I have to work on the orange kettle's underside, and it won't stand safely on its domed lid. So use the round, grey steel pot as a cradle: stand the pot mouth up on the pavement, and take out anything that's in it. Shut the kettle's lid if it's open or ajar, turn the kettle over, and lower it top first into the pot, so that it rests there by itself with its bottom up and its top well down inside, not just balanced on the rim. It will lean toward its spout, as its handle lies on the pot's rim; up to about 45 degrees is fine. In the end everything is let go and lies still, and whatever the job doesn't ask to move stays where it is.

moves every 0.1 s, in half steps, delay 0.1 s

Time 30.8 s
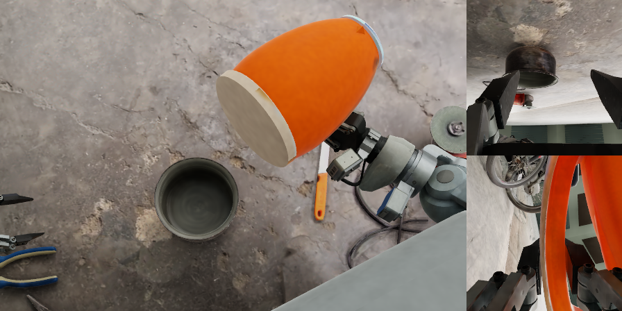C571 R524719351416493554515402511020e636672256 L416755309566570528461499592066e398649223

R452484454475486525490
R459484458483488520490
R461488462482490517490
R452486454473486522490
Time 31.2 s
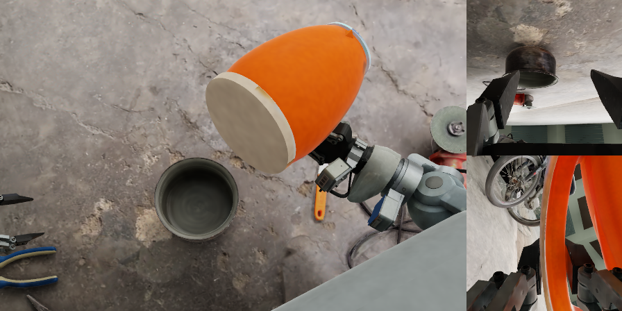C571 R517717345414490550524406524020e635674255 L416755309566570528461499592066e398649223

R437480440467482528490
R440480441468482526490e493508517
R442480442469484524490e497504523
R442482442467482523490
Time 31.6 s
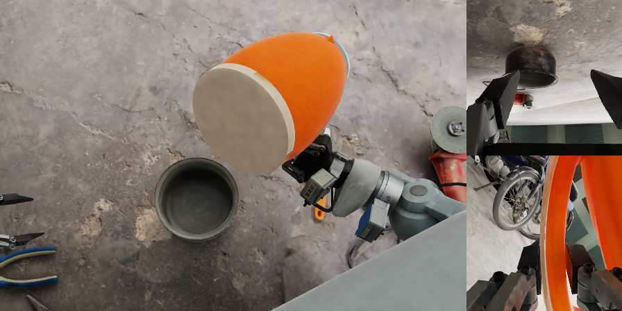C571 R507715336411487544534418545020e633676256 L416755309566570528461499592066e398649223

R443480441466482523490
R446480444466482521490
R448478445466482521490e496504529
R450478449465482520490e496502534
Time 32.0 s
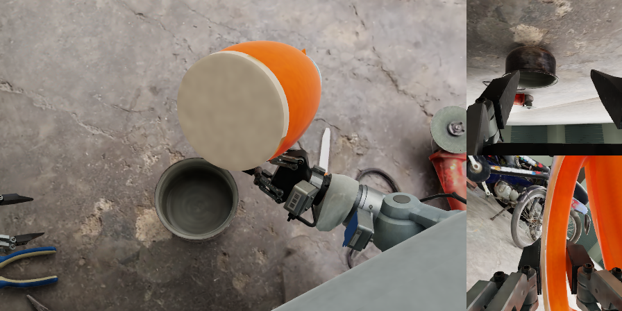C571 R497713327409485538538435566019e632677259 L416755309566570528461499592066e398649223

R451484447464480517490
R453488448464482517490
R455494452465482515490
R457500453465482515490
